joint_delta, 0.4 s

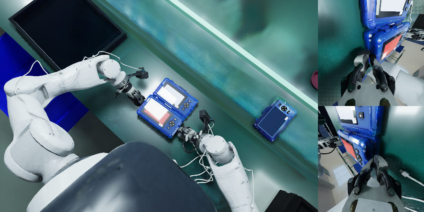R joints -35 -55 9 -89 26 23 38, 344 25 38, -3 69 -72, 4 -72 -69, 0. L joints 75 -32 -56 -89 -15 -3 -60, 320 252 38, 5 -69 -72, 6 -72 69, 0. Camera 182 16 1020, 18 16 -97, 67 -75 0

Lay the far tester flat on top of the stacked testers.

R509519503506507473530500 L482498495540485464470500
